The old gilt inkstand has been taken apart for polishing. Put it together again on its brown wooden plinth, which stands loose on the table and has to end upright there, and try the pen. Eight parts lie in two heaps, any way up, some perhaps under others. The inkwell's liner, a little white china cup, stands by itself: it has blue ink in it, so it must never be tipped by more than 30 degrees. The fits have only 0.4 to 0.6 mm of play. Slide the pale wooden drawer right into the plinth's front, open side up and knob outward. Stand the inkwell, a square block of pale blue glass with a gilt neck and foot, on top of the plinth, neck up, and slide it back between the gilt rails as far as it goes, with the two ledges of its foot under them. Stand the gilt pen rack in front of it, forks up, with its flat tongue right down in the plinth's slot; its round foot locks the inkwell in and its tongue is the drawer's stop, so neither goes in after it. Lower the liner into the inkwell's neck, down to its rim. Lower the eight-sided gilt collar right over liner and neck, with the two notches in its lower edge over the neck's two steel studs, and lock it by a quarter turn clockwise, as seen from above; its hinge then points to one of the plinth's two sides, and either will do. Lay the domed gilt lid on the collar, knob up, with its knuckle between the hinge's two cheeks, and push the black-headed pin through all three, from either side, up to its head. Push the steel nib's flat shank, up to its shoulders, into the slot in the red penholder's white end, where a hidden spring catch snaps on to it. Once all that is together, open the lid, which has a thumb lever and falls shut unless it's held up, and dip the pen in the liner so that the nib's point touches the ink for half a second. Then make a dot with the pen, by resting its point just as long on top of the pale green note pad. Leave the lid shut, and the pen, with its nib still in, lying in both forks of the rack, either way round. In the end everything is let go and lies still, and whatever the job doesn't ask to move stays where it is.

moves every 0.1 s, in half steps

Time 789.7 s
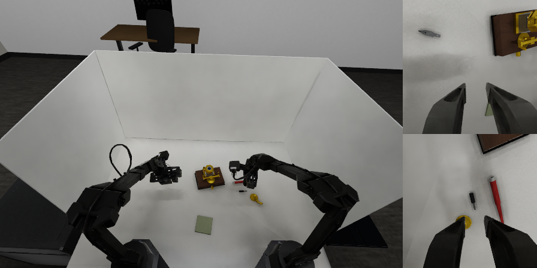C546 R568714366495600503516498599028 L476706363534593517594466500027

R573524463492484491500
R568524465494486492500
R554522470494490492500
R538530475493494494500
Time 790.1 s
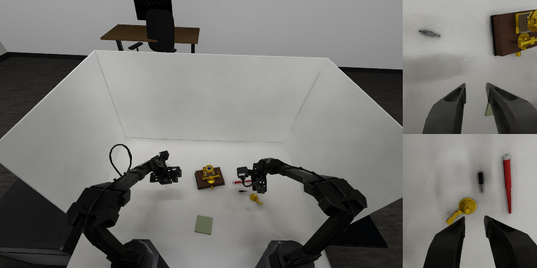C546 R578716361499600502508498600028 L476706363534593517594466500027

R523536484495496496500
R518538487494496498500
R517540484492496498500
R515538483490498497500
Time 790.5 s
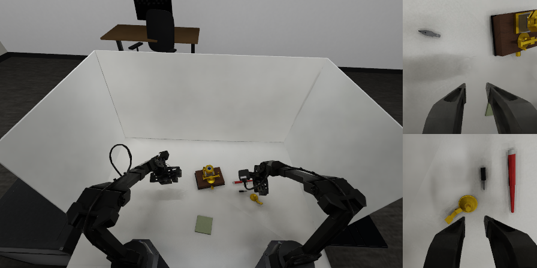C546 R580719361499600503505497600028 L476706363534593517594466500027

R515538483492498498500
R513536483492498498500
R515536483492498498500
R515534483490500497500
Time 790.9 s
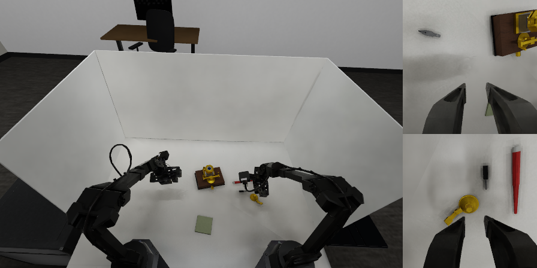C546 R581722360500600503504497600028 L476706363534593517594466500027

R513528485490500497500
R511524484492500500500
R506522485492500500500
R508520486492500500500
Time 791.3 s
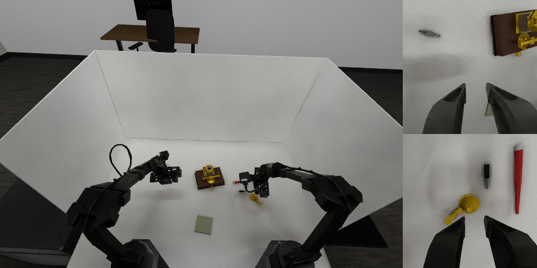C546 R581722360500600503504497600028 L476706363534593517594466500027

R508520486492500498500
R508520486492502498500
R505514489494502498500
R504508495
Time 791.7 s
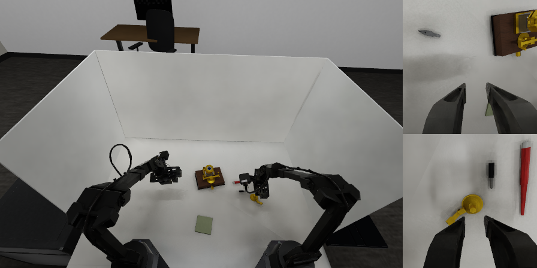C546 R582724359500600500504500600028 L476706363534593517594466500027

R501506496
hold
hold
hold
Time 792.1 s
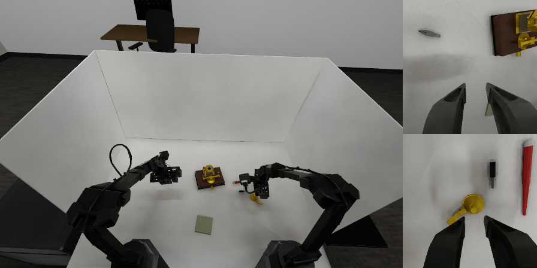C546 R582725358501600500505500600028 L476706363534593517594466500027

hold
R500516500499498502500
R501530496
R501532498
R500526500
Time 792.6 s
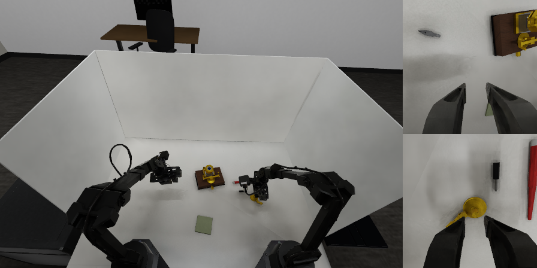C546 R582729358500600499504501600028 L476706363534593517594466500027

R500522500
R502518501
R502516501
R501516502
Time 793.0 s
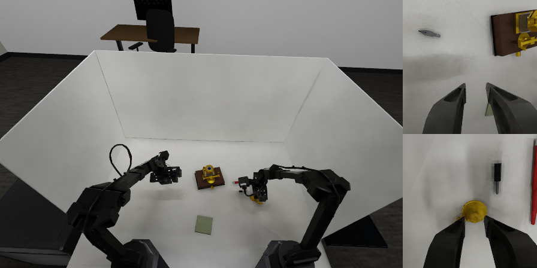C546 R582733358500600499504501600028 L476706363534593517594466500027

R502518501
R500516500
R499508502
hold
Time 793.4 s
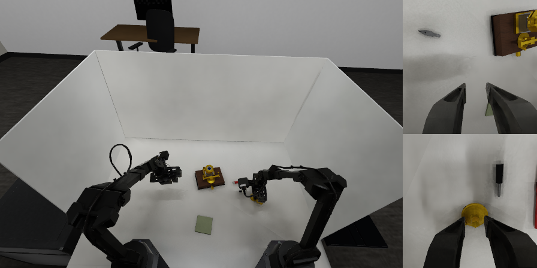C546 R582735358500600499504501600028 L476706363534593517594466500027

hold
hold
R502500501500498500473
R502500501500498500473
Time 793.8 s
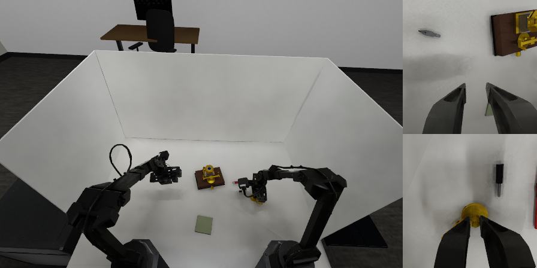C546 R582735358500600499504501600012 L476706363534593517594466500027

R501500498500498500486
R502500501500500500490
R502500501500500500490
R502500501500500500490
R500476500
R500452500
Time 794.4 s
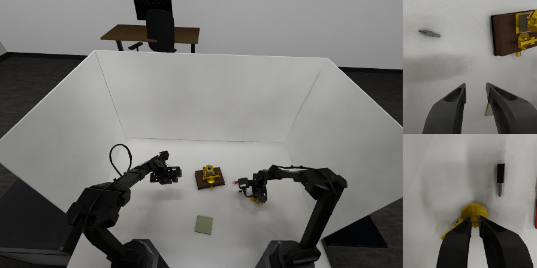C546 R582734358500600498503502600011 L476706363534593517594466500027

R499428504
R498418508
R495442509
R496468513
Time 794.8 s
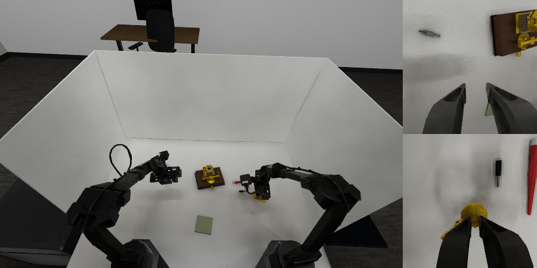C546 R583724356501600497504503600011 L476706363534593517594466500027

R495484511
R494486513
R494486513
R494486515
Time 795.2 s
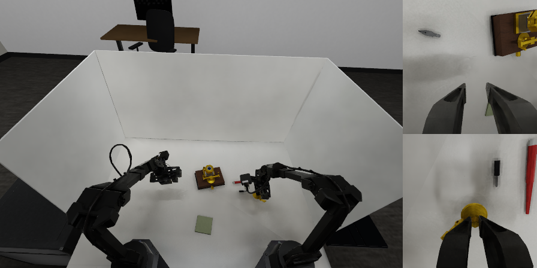C546 R583723357500600498504502600011 L476706363534593517594466500027

R495490509
R498494508
R499496504
hold
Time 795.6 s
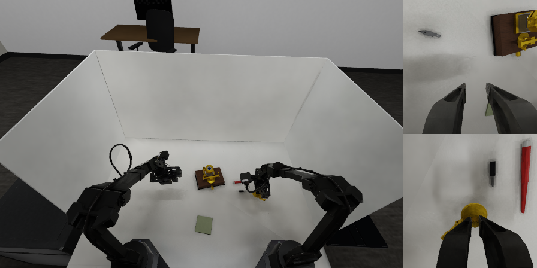C546 R583723358500600499504501600011 L476706363534593517594466500027

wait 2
R481494509500514500490
R462490518500530500490
R447488525500540500490
R443490523498542499490
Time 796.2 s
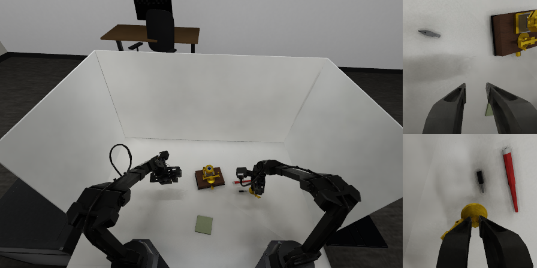C546 R576720362500600500523500597011 L476706363534593517594466500027

R446492522496542499490
R445492524498542499490
R445492524498540499490
R445492526498540499490
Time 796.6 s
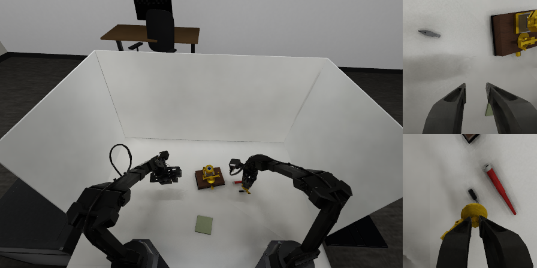C546 R567717367500600500549500587011 L476706363534593517594466500027

R445490524498542499490
R447490525498542499490
R447490526498542499490
R445490526498542499490
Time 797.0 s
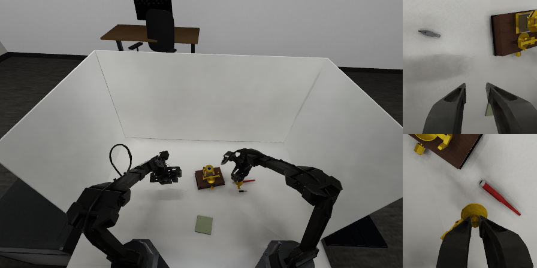C546 R558714372500600500571500571011 L476706363534593517594466500027

R445492526498542499490
R445490526498542499490
R445490526499542498490
R444488528501542498490
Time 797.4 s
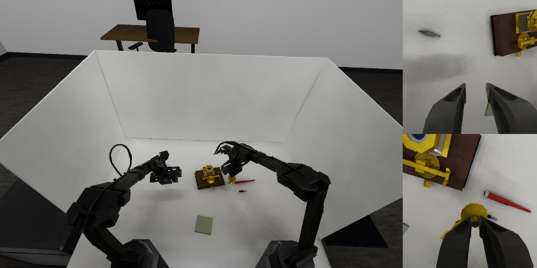C546 R549711376500600499588500548011 L476706363534593517594466500027

R444488528501540498490
R444488528500540500490
R446488528500542500490
R444486528500542500490
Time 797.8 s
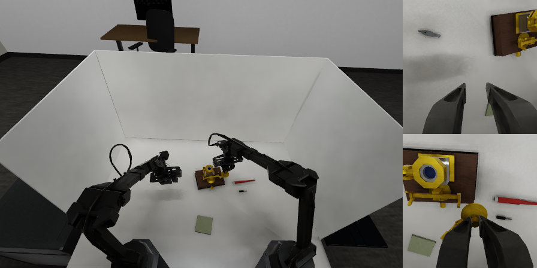C546 R540709381500600499597500522011 L476706363534593517594466500027

R442486527501542498490
R442488527501542498490
R443486525501540498490
R447486526501540498490
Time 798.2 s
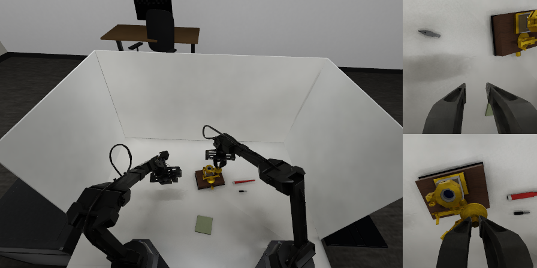C546 R530706386500600498600499495011 L476706363534593517594466500027

R463490519502526501490
R468490516502522501490
R468490518502524501490
R468492518501524498490
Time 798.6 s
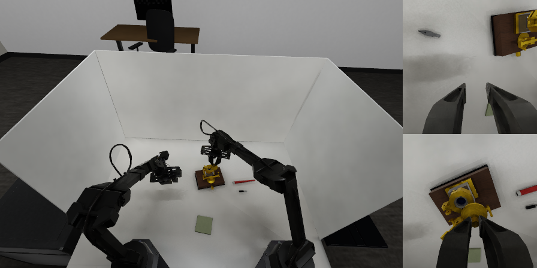C546 R525705390500600498598499479011 L476706363534593517594466500027

R474494511501516498490
R479500509502510499490
R486508506502508501490
R488512507502508501490
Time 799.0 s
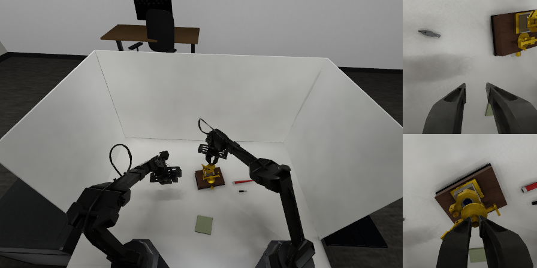C546 R522705390501600498596499472011 L476706363534593517594466500027

R488512507502508501490
R488512507502506501490
R488510505
R489506503
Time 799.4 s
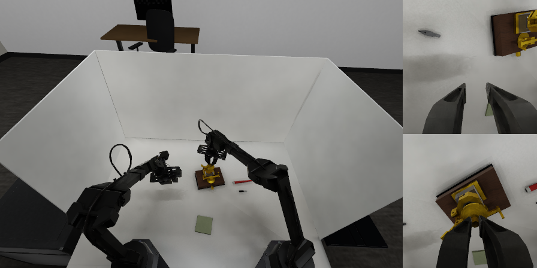C546 R522708391501600497595499469011 L476706363534593517594466500027

R491502504
R493498504
R495498503
R495498503
R495498503
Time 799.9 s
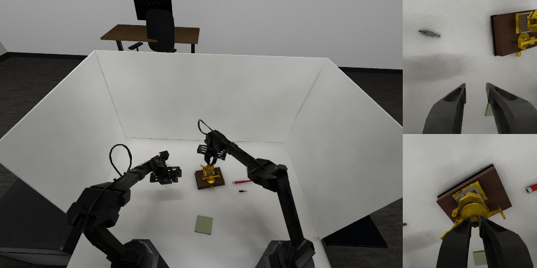C546 R521708391500600498595499469011 L476706363534593517594466500027

R495498503
hold
hold
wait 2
R501504502504502499490
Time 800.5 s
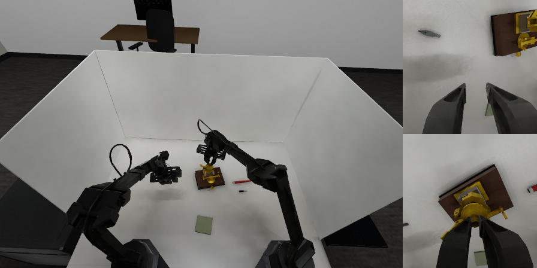C546 R520708392500600499595500468011 L476706363534593517594466500027

R501508502
R502508499
R503506497
R505504495
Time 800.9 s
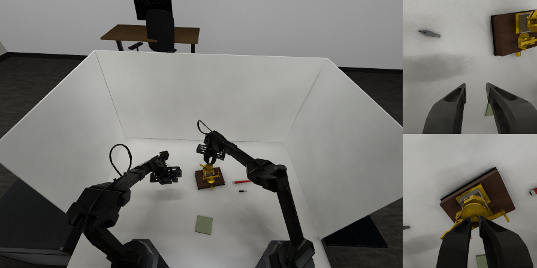C546 R520709393500600501595500468011 L476706363534593517594466500027

R505504495
R504502495
R504500495
R503502497
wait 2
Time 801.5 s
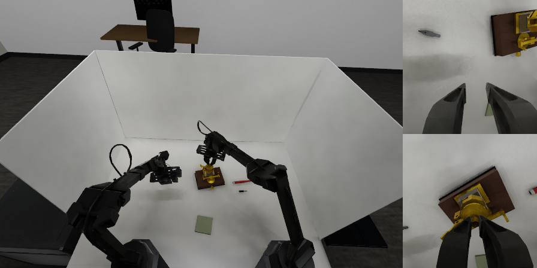C546 R521709392501600500595500468011 L476706363534593517594466500027

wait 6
R500498500501498502490
hold
R502496501
R499492502
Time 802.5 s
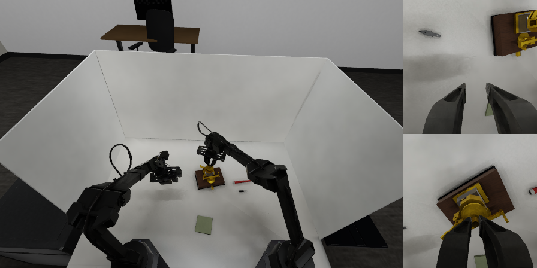C546 R521710392501600500595499468011 L476706363534593517594466500027

R499494502
R499500502
R501504502
R501504502
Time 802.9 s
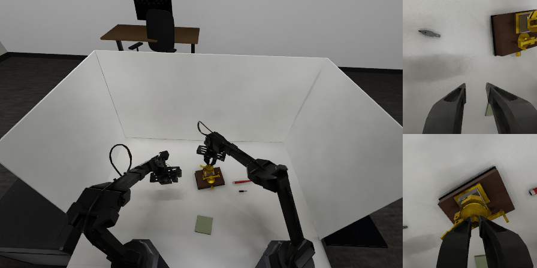C546 R521710392500600501595500469011 L476706363534593517594466500027

R504508501
R502508501
R502506501
R502506501
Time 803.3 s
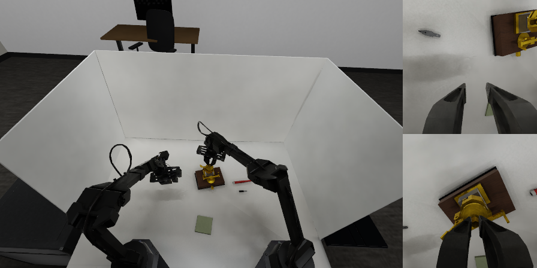C546 R521710392500600501595500469011 L476706363534593517594466500027

R502508501
R502508499
R502508499
R502504499
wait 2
R500508500500498500490
R499514504500496500490
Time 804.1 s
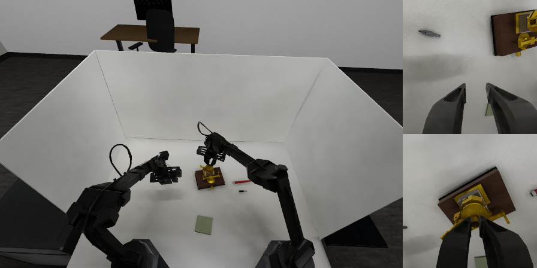C546 R520710392500600501595501469011 L476706363534593517594466500027

R501514502
R502512501
R502512501
R502512499
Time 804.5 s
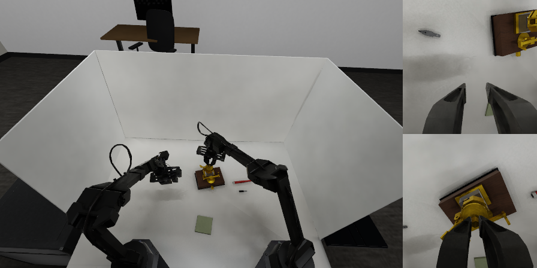C546 R520711392499600502596501471011 L476706363534593517594466500027

R502512501
R502510501
R502506501
hold
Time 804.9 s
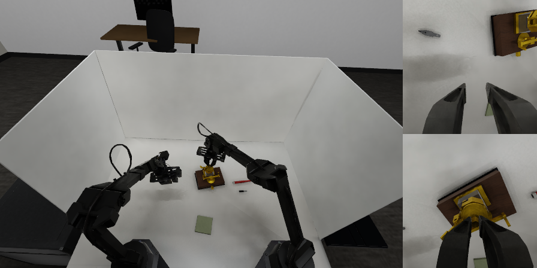C546 R521712392500600501595500470011 L476706363534593517594466500027

hold
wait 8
R500500500498500499515
R499500502500500500515
R501498502500500500512
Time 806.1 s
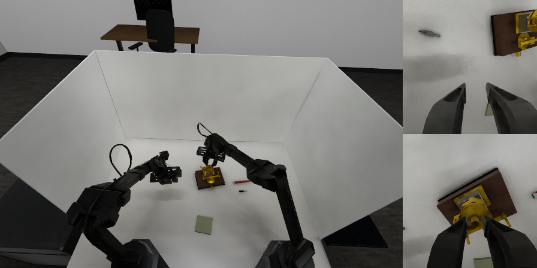C546 R521712392500600500595500470024 L476706363534593517594466500027

hold
hold
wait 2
R500478500
R499458498
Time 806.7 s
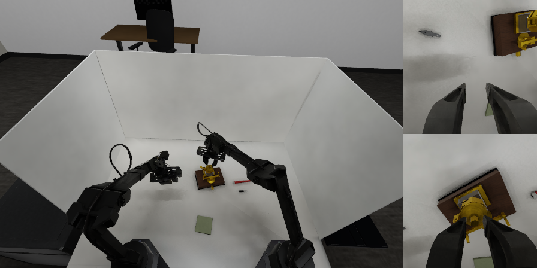C546 R521711392500600500596500470024 L476706363534593517594466500027

R499432498
R498408499
R514424494503514503500
R533454485503528503500
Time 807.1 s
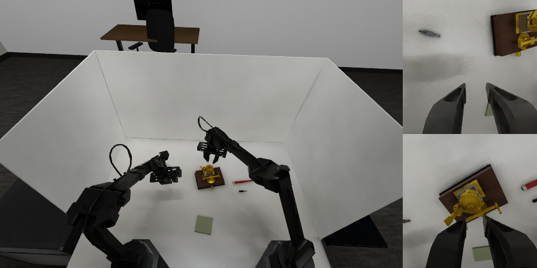C546 R522702391501600499594499466024 L476706363534593517594466500027

R548488476503538503500
R558508473503542503500
R556516470503542503500
R556518470502542501500
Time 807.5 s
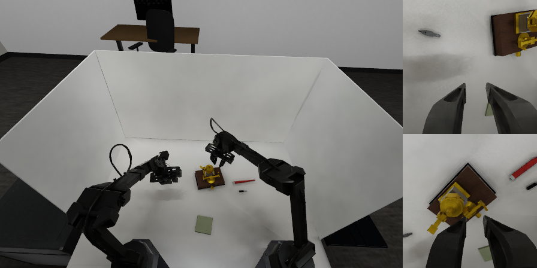C546 R532704387500600500582500443024 L476706363534593517594466500027

R555520468502542501500
R557522468502542501500
R557522468502542501500
R559526467500542500500
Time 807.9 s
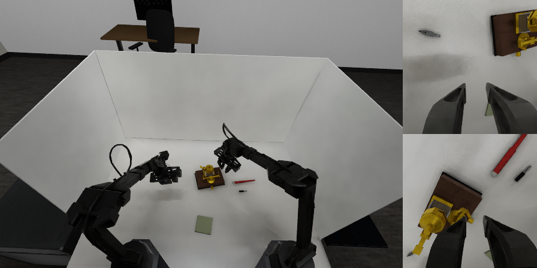C546 R541709382500600500565500424024 L476706363534593517594466500027

R557526466500542500500
R557526466502542501500
R559526467502542501500
R559528467500542500500
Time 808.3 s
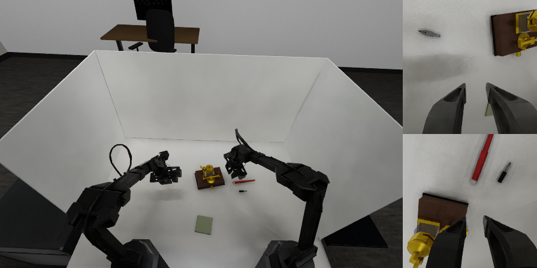C546 R551714377499600501542501409024 L476706363534593517594466500027

R560528465500542500500
R558530464500542500500
R556530464500540500500
R551528467498536499500
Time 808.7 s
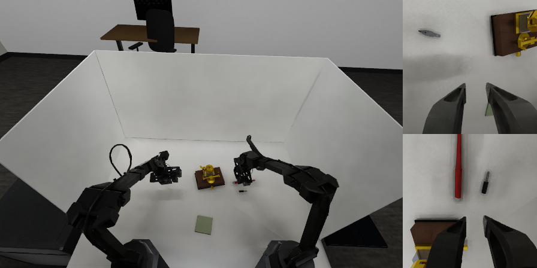C546 R560719372499600502518502402024 L476706363534593517594466500027

R541520474498526499500
R526524480498516499500
R515528485500510500500
R510530486498506499500
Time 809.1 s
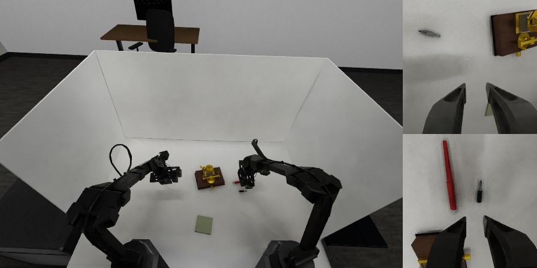C546 R564722371499600503508503400024 L476706363534593517594466500027

R509532484
R509534482494504498500
R509532482494506498500
R511532482494506498500
